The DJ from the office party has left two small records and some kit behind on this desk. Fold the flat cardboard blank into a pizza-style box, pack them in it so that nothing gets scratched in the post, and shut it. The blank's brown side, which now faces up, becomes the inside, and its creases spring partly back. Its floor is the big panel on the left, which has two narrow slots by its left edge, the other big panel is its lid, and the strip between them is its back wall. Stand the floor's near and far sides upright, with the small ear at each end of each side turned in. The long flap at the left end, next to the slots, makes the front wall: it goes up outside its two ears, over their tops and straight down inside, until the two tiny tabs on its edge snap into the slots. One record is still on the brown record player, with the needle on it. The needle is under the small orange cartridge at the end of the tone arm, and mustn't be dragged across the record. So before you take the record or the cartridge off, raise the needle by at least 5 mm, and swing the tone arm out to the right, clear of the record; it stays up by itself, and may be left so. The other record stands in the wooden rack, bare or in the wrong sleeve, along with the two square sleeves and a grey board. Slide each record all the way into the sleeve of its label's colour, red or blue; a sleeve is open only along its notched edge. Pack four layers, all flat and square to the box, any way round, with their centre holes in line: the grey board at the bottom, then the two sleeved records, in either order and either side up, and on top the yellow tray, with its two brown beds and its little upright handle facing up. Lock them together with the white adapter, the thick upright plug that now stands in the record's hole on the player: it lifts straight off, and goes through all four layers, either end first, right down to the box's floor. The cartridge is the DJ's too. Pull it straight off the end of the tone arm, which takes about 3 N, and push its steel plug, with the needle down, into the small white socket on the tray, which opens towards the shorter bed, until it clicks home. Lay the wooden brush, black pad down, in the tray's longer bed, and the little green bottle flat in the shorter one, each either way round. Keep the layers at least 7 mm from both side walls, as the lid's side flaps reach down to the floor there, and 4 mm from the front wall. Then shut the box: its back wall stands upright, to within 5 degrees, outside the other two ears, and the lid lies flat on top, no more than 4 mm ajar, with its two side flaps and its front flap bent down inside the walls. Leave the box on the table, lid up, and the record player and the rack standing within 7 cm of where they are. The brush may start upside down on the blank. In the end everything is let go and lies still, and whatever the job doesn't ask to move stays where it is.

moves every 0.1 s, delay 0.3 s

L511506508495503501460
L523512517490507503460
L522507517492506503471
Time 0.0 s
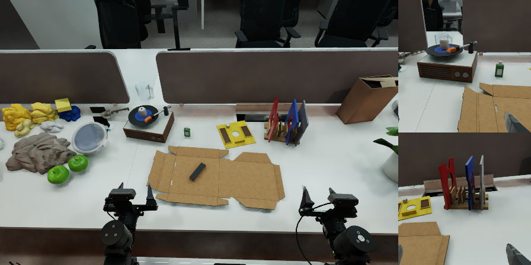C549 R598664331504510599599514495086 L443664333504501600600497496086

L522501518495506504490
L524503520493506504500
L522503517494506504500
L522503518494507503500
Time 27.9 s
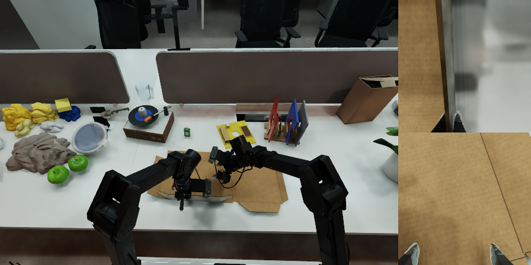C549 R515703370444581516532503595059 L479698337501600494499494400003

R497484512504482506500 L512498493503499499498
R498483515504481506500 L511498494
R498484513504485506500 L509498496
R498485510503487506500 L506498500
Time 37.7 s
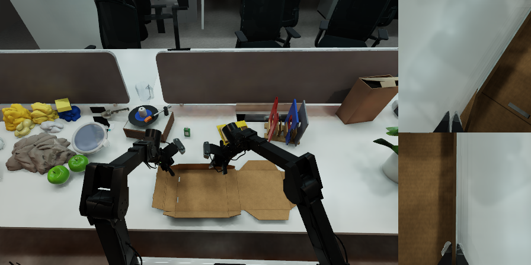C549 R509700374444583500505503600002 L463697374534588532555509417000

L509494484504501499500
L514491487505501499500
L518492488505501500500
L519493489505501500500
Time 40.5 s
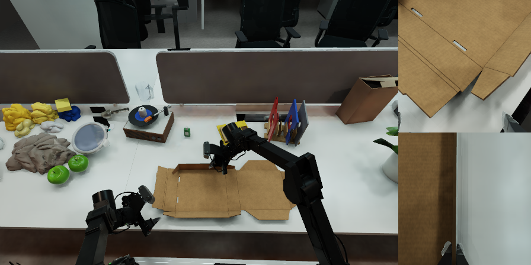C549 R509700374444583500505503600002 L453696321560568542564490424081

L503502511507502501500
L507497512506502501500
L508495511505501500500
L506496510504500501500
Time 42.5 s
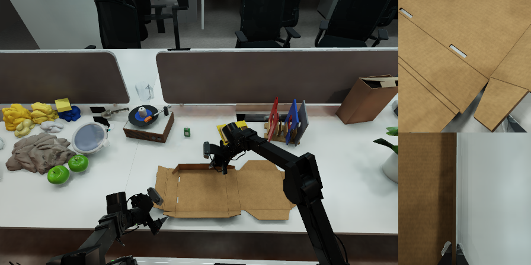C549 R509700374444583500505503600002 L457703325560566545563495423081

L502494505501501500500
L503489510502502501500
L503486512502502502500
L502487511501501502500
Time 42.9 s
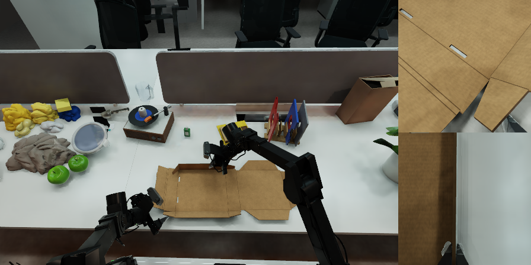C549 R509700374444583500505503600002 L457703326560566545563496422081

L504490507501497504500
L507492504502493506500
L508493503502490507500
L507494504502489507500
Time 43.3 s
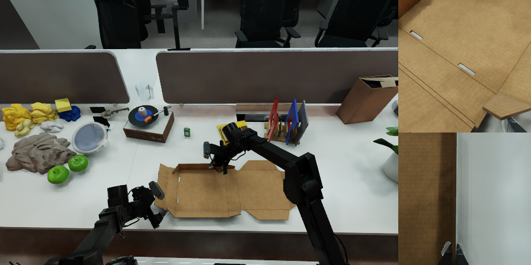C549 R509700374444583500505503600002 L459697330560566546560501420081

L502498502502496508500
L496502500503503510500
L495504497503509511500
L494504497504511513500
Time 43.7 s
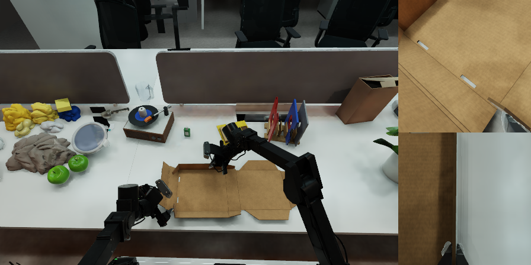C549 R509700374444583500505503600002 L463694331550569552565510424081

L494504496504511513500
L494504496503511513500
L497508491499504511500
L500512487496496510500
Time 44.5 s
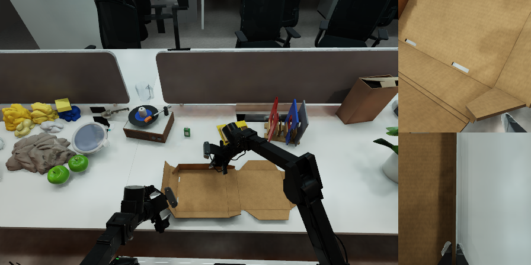C549 R509700374444583500505503600002 L461696328540577549546529416081

L501505494498475495500
L502503496499474495500
L502502496499474495500
L502502497499474495500
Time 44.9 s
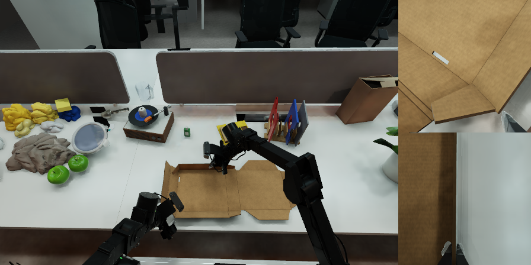C549 R509700374444583500505503600002 L464699322529582550559525424082

L499497506498484494500
L497490516497493494500
L498487520499501498500
L500488519502506503500
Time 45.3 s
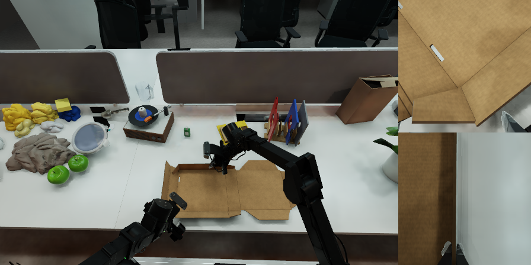C549 R509700374444583500505503600002 L467700319521582554578519440082

L500489517505506505500
L500491515506505505500
L499492514506504505500
L499491515507503504500
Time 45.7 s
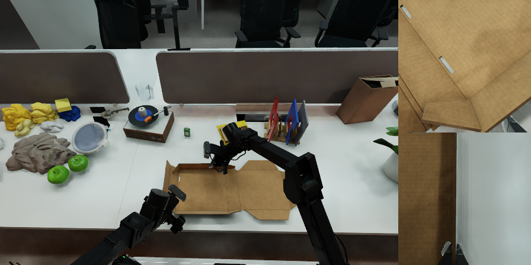C549 R509700374444583500505503600002 L467697324525583550577515438082

L499491515507503504500
L499492513506501503500
L499492511505499502500
L498493510505498501500
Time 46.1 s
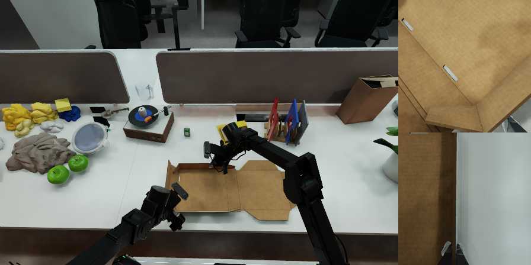C549 R509700374444583500505503600002 L468696326524583551571520433082

L498493509505498500500
L498493509505498500500
L498493509504498500500
L498495507503498501500
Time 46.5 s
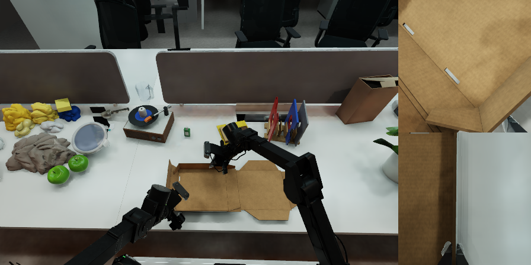C549 R509700374444583500505503600002 L468696327524582551569522431082

L498497504502498501500
L498499502
L498499502
L499499501
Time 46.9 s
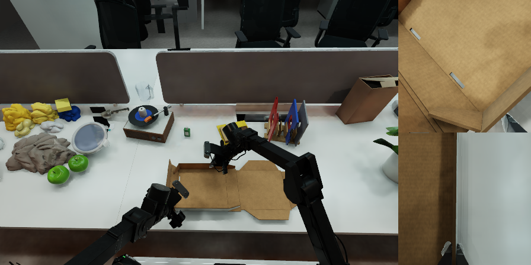C549 R509700374444583500506503600002 L468695329524581554570524433082

hold
hold
hold
hold
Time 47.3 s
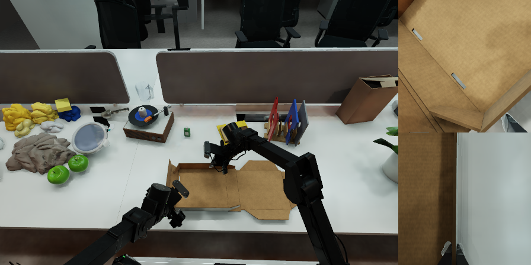C549 R509700374444583500506503600002 L468695329523581554570525433082

L500499501503504498500
L502499502505510496500
L504501501506514495494
L506501499507516495494
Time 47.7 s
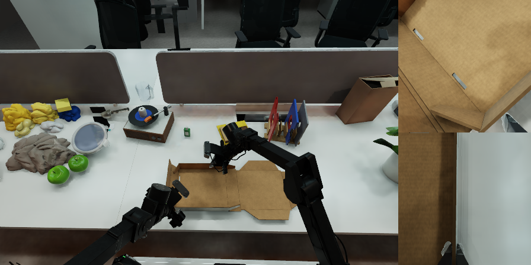C549 R509700375444583500506503600002 L467694330524580555570525433082

L510501498505517498493
L513501497502517501500
L515501496500517502494
L517499495500518502495
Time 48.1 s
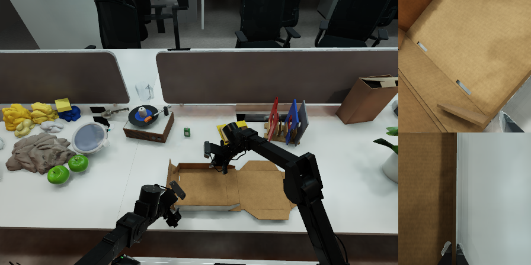C549 R509700375444583500506504600002 L467694332534574558564528428077

L519500495497518500492
L519501494494517498494
L519502493493515497500
L516503491494512497500
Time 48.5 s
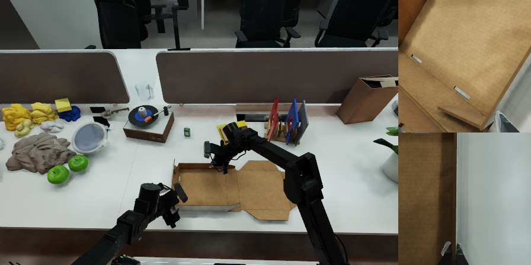C549 R509700375444583500506503600002 L469694333538575554550533420071

L515504490493512498500
L516505490491513498500
L516506489490514498500
L513505488492511497500
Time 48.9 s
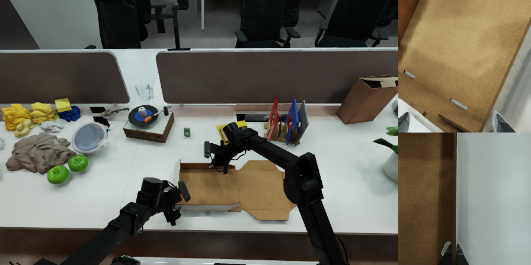C549 R509700375444583501506503600003 L472693334543577547541530414067

L509504488494507497500
L508504488495505497500
L508504488495505497500
L507504488495505497500
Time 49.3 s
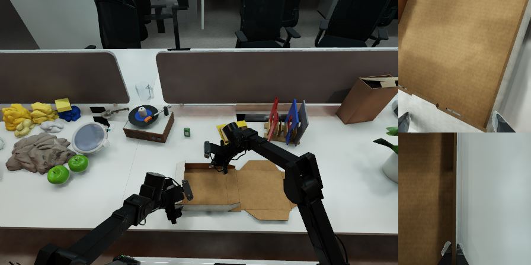C549 R509700375444583501506503600002 L475694335546580540533526409067

L507504488495505497500
L506504489495504497500
L503504492496502499500
L502504493497501500500
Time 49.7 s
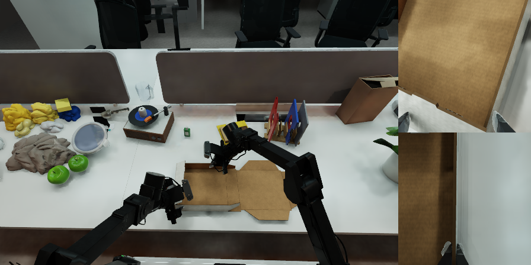C549 R509700375444583501506503600002 L475694334547580538532525409067

L501503495
L500503497
L499502498
L499502498
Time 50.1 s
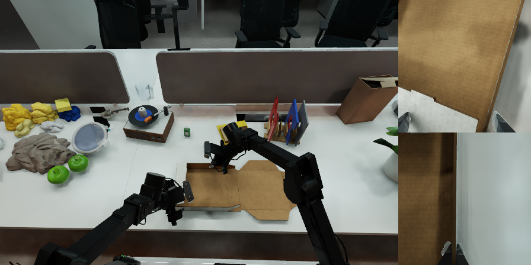C549 R509700375444583501506503600002 L477694333549580535530522407067

L499502499
hold
hold
hold
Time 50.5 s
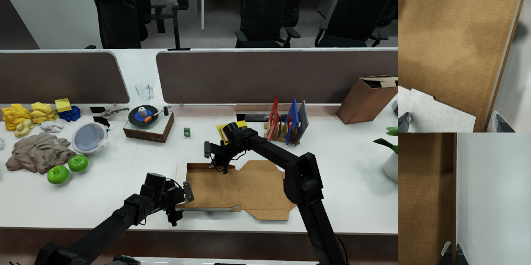C549 R509700375444583501506503600002 L477694332549580535530522407067

L501503499498503500494
L503505498495506500494
L503504498496505500500
L504503499492507499500
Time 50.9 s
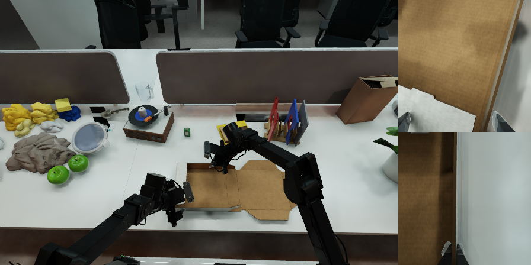C549 R509700375444583501506503600002 L477695332549580534529521407066

L504503501488508498500
L505503501484508496500
L505503501483507495500
L502501501489505497500
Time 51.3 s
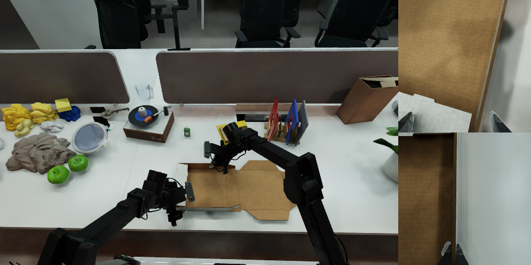C549 R509700375444583501506503600002 L479697331552582522522511403062

L500500501497502499500
L499499502
L498499503
L498499504
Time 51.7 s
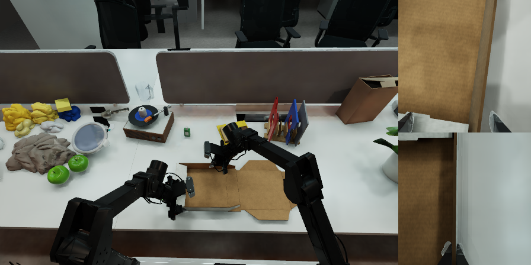C549 R509700375444583501506503600002 L481698331558582502515492402061

L498499504
L498499504
L498499503
L498500503
L499500503
L499500502
hold
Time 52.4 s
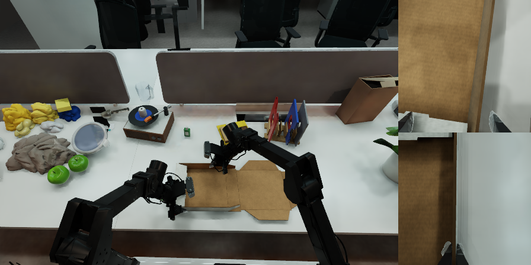C549 R509700375444583501506503600002 L481698331558582502515492401061

hold
L499500500498504507500
L497500499496508513500
L496501496494510517500
L496501492493511518500
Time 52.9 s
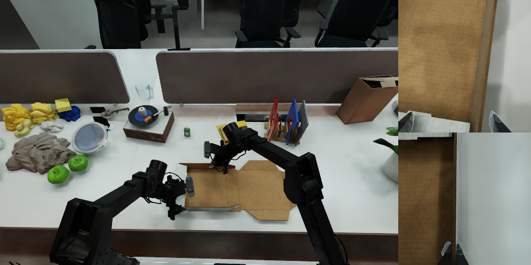C549 R509700375444583501506503600002 L480698332557582503515493401061

L496501492493511518500
L495501491493510518500
L495501491495512514500
L494502491497514512500
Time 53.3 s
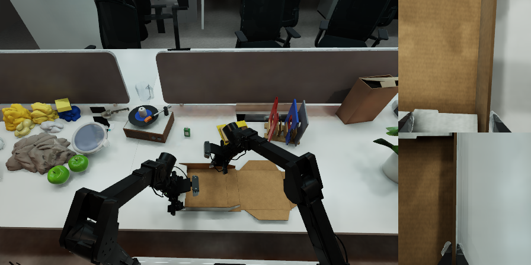C549 R509700375444583501506503600002 L479697333538592494505491401061

L494501491499516510506
L494501492499516510506
L494501493499516510506
L495501494499516509500
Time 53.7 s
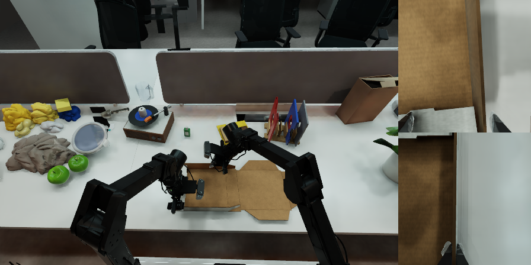C549 R509700375444583501506503600002 L478696333520597488491490401062

L495500494500517509500
L495500493500517509500
L494500493499516510505
L494500494499516510505
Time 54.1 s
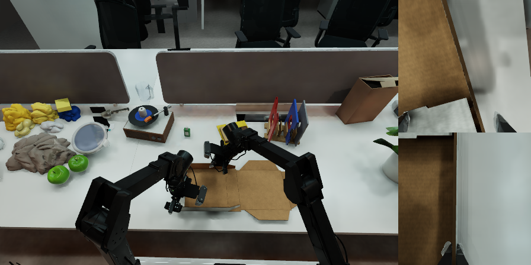C549 R509700375444583501506503600002 L477696333506599487473490404068

L494501496500518507500
L494501498501520505500
L496501499501522503500
L496501500501523502500
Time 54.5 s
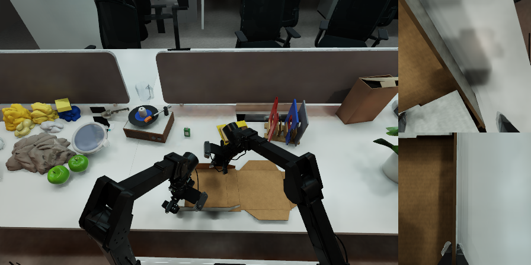C549 R509700375444583501506503600002 L475695333492599490456488411072

L496501500501523502500
L497501501502523502500
L497501501502522502500
L496500501502522503500
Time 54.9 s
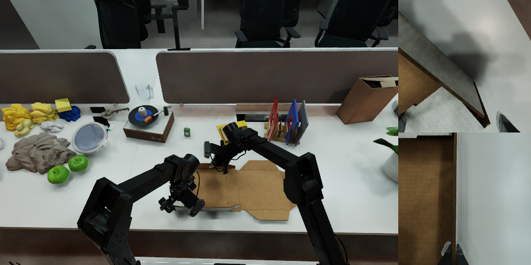C549 R509700375444583501506503600002 L474695335487599496435489425073

L499501502501522501493
L501501503500521500493
L503501502500521498489
L503502502500521498493
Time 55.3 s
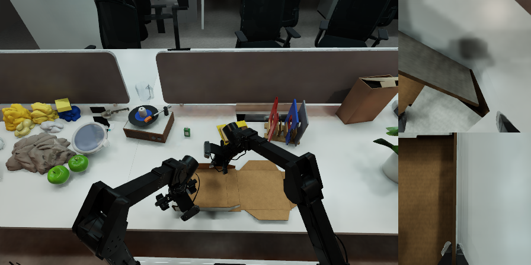C549 R509700375444583501506503600002 L474695337484599505418489444072

L503502502499521498490
L503502502499521498493
L503501502499521498490
L502501502500521498493
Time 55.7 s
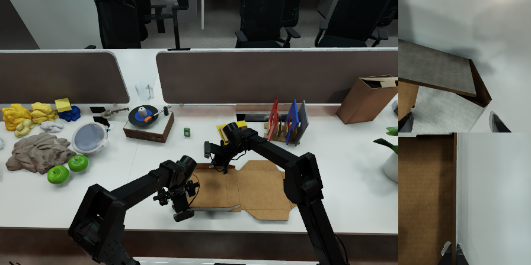C549 R509700375444583501506503600002 L475695339487599511406491466060

L504502502499516499481
L506503501499511501484
L502507500498506502480
L500509501499503501487
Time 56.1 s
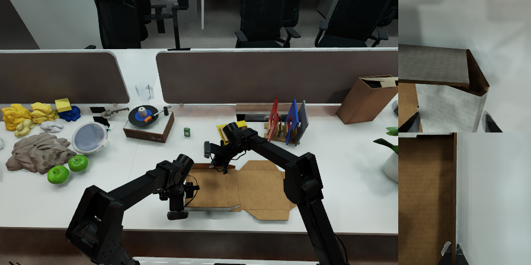C549 R509700375444583501506503600002 L478695341493599514401494489047

L500509500499501500492
L501508499
L500508499499501497489
L498508500499501496490
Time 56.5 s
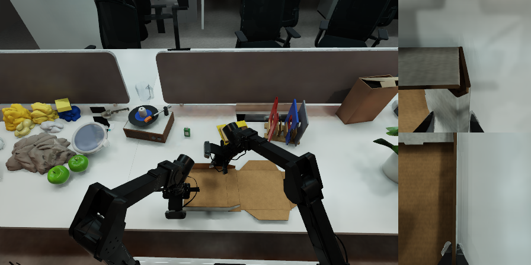C549 R509700375444583501506503600002 L477697342491599514401491495025

L498507500499501495493
L500505499499501496500
L500502498
L500501498
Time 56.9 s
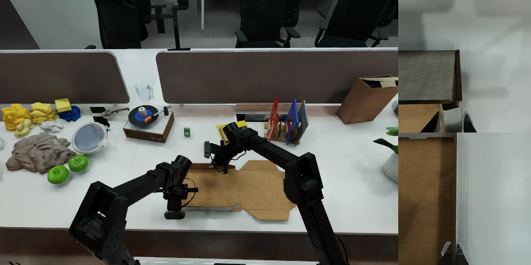C549 R509700375444583501506503600002 L477700343494599514400494495016

L500501497
L499501498499500500484
L499501498499501500484
L500500498499501500490
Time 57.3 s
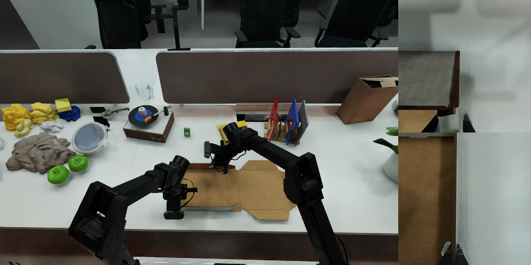C549 R509700375444583501506503600002 L477700343496599514400497496015

L501500498499501500492
L500500498499500500492
L500500498499500500492
L501501498
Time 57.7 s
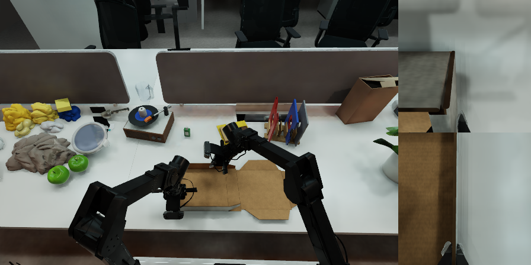C549 R509700375444583501505503600003 L476701343496599514400496496008

L500500498
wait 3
R500500499500500499534 L500501499
R500500499500500499534 L500502499
R503482500500499504525 L500502499
R506460506503499509507 L500502499
R508459506503499509500 L500502499
R516465504503500508500 L501502499
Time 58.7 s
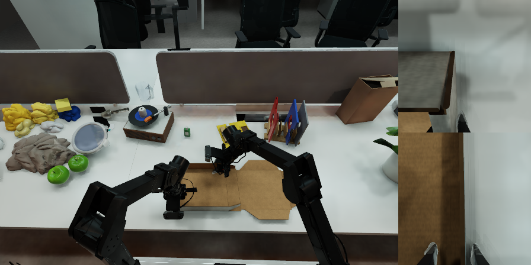C549 R513705373451587498506506600032 L476701343496599514400496496008

R523471500502499507500 L500502499
R517475501502499507500
R519480502503499508500
R523488498503498508500
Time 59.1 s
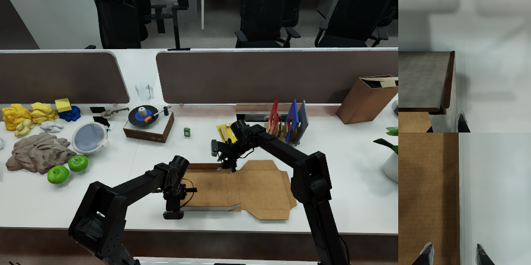C549 R519696374447585500507505600035 L476701343496599514400496496008

R521488501503499507500
R515498504504499508500
R508511501505498509500
R503507502504498508500
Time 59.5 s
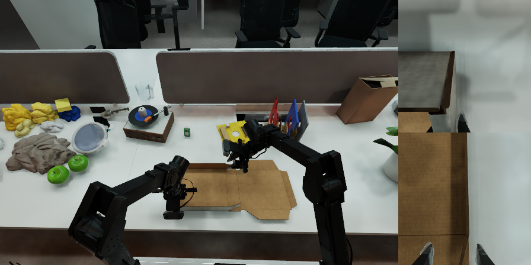C549 R530695372445584499507506600035 L476701343496599514400496496008

R497498505505499506500
R491494505504499506500
R491494500503499506500
R492491498503500506500
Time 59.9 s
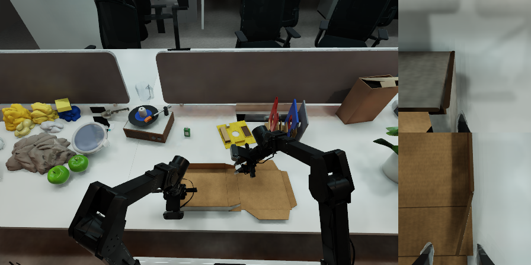C549 R536701371443582500507505600035 L476701343496599514400496496008

R489487489503500506500
R484483483503499506500
R477484482503499505500
R472486483503500505500
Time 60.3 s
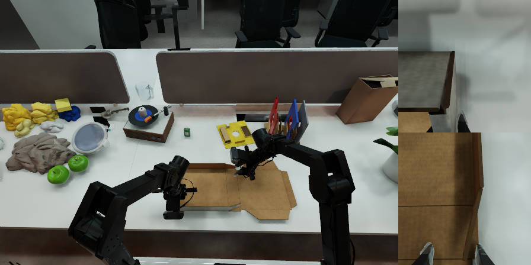C549 R536704369443582500506504600035 L476701343496599514400496496008

R479487492503500505500
R487486500503500505500
R509482505503501505500
R523479504503501505500
